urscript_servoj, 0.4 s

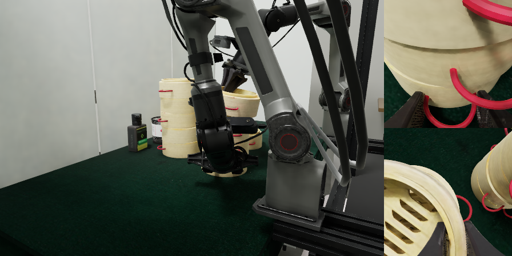R joints 60 97 -78 -13 48 10, 252 45 217, 38 34 -86, 79 -60 11, 14. L joints 9 118 -10 69 -61 13, 197 156 32, 33 -76 -56, -91 -41 1, 43. Camera -106 773 289, 53 -82 -22, -84 -54 0
servoj([1.0387, 1.6981, -1.3671, -0.2201, 0.8366, 0.1795]) # right
rq_move(218) # right
servoj([0.1498, 2.0615, -0.1832, 1.2053, -1.0632, 0.2308]) # left
rq_move(146) # left

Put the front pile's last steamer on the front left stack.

servoj([1.0161, 1.7572, -1.3863, -0.2198, 0.7981, 0.1667]) # right
rq_move(255) # right
servoj([0.1435, 2.0576, -0.1782, 1.1900, -1.0527, 0.2403]) # left
rq_move(255) # left
